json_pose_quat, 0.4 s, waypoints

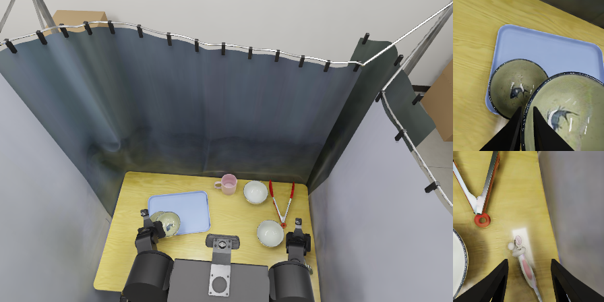R 290 -341 104, 57 -30 -76, -14 -95 28, 45. L 280 303 142, 66 4 -75, 28 -94 20, 12. Camera -137 -8 1357, 57 2 -82, 7 -100 2
{"right": {"position": [0.290, -0.341, 0.104], "rotation": [0.154, 0.938, -0.022, 0.310], "gripper": 0.045}, "left": {"position": [0.280, 0.303, 0.142], "rotation": [0.044, 0.921, 0.171, 0.348], "gripper": 0.012}}

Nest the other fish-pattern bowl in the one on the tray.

{"right": {"rotation": [0.154, 0.938, -0.023, 0.311]}, "left": {"position": [0.304, 0.358, 0.107], "rotation": [0.018, 0.910, 0.229, 0.346], "gripper": 0.000}}
